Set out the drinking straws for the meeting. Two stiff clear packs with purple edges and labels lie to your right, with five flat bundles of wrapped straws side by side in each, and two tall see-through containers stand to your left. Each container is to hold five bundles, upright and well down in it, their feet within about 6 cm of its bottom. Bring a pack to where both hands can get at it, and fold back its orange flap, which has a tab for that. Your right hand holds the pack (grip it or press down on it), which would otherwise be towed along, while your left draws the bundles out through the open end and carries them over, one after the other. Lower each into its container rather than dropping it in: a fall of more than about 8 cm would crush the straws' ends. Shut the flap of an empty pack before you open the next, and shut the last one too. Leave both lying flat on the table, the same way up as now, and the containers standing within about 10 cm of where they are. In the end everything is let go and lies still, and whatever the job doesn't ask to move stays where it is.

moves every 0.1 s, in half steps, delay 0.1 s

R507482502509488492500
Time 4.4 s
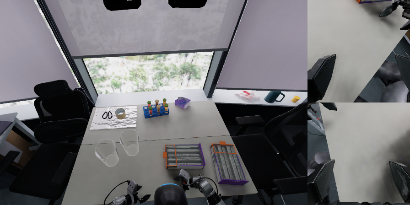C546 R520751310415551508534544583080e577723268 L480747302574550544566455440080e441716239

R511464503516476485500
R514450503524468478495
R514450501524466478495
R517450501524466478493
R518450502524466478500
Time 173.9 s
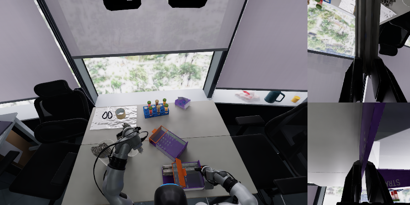C546 R566740329497589546400499494004e588678275 L458658358467558574415515450008e457651288

L480478543520512528492
L478490539516508523492
L483494523511504515492
L485496519509502510492
L488498516509502510492
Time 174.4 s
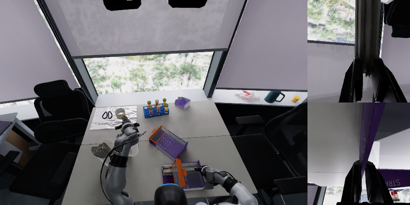C546 R566740329497589546400499494004e588678275 L456654366467543584408506461008e458651290

L488498519508502512492
L488498519508502512492
L486496518509500510492
L486496518509500510492
L488498514508500509492
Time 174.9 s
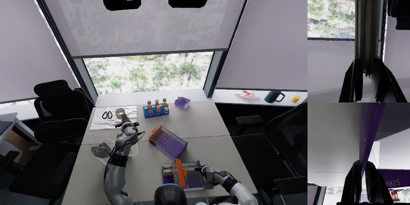C546 R566740329497589546400499494004e588678275 L455654370467535587407501464008e457652290

L490498509505500506492
L496496504
L493496501
L492498500
L492498500
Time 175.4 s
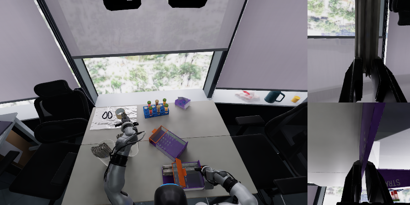C546 R566740329497589546400499494004e588678275 L454654371467532589406499465008e457653290

L494496500
L497498500
hold
hold
hold
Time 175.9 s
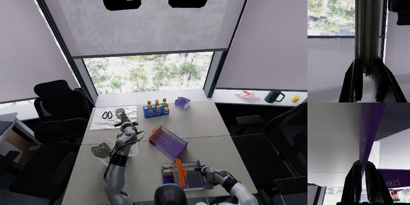C546 R566740329497589546400499494004e588678275 L454654371466532589407499464008e456653290

L497528503499498499492
L496558504
L500574506497502497492
L504576507
L504576507499502499492
L505564506
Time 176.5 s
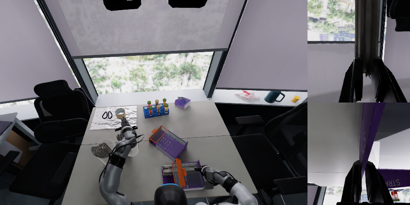C546 R566740329497589546400499494004e588678275 L452667372466534588407500464008e451657290

L504564504499502499492
L503568506
L503552506500502497492
L501548504
L501554504500502497492
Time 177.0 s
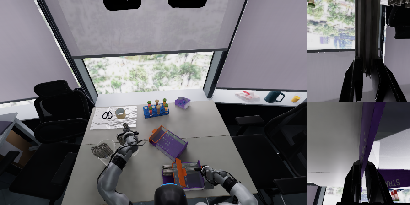C546 R566740329497589546400499494004e588678275 L451682373466536587407500463008e447662292

L498566504500502494492
L496560501502502493492
L493548498505502493492
L490542495505502493492e479532498
L493534495505504493492e480528496
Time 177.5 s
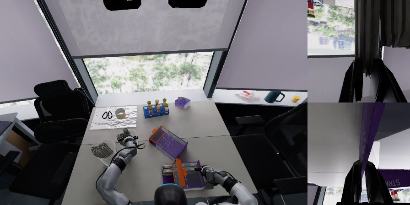C546 R566740329497589546400499494004e588678275 L449697373467539586407502463008e445667293

L497522497507504493492
L506506500509504495492
L503506500506504495492
L504500502504502496514
L506496500503502497513
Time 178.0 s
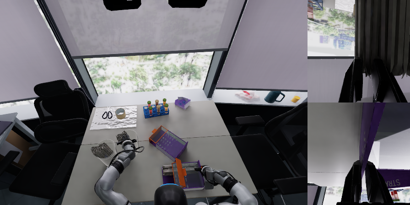C546 R566740329497589546400499494004e588678275 L446702372468538587407506463009e442671292

L507496502503502497510
L508496500
L506496500
L506496500
L514484474495496491500
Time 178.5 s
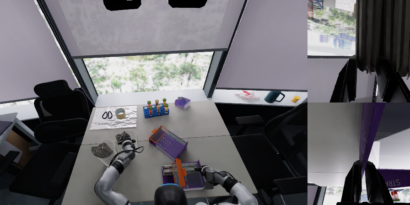C546 R566740329497589546400499494004e588678275 L447702372469537587407507464020e441671292

L521472449490490483500
L527470432484486477500
L540486431477486472500
L547496430475484469500
L554518440473480465500
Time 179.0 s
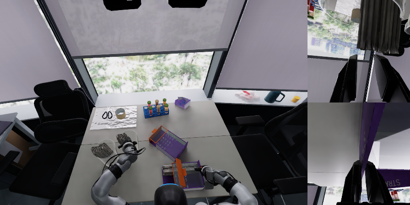C546 R566740329497589546400499494004e588678275 L451697362466548581412516454020e440668288

L556534452472478463500
L556546463473476462500
L555550466473476462500
L555552466475476463500
L555550466475476463500
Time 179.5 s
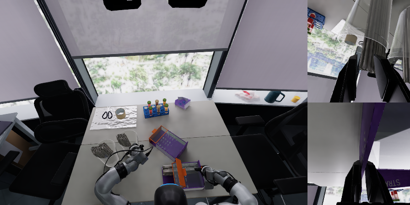C546 R566740329497589546400499494004e588678275 L462704352470570564427526437020e443667291

L553550466473476465500
L553548466473474465500
L554546467475474463500
L554546467475474463500
L554544470475474463505
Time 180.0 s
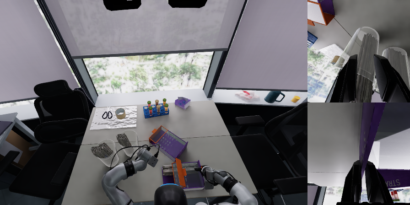C546 R566740329497589546400499494004e588678275 L475716345480587545446528421020e448669298

L557542470475474463505
L557542470476474462500
L555542471476474462500
L555540471478476464500
L558538472476476465500
